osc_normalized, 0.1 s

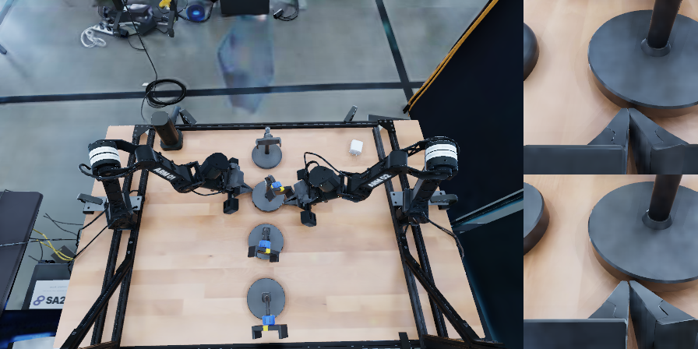R 56 -72 14, -2 80 -60, 100 0 -2, 0. L 106 60 12, 2 -80 -59, -100 -2 0, 0. Camera -261 18 923, 42 0 -91, -2 -100 0

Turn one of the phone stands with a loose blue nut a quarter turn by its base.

[0.031, -0.011, -0.001, 0.000, 0.000, 0.000, 1.00, -0.034, 0.008, -0.004, 0.000, 0.000, 0.000, 1.00]
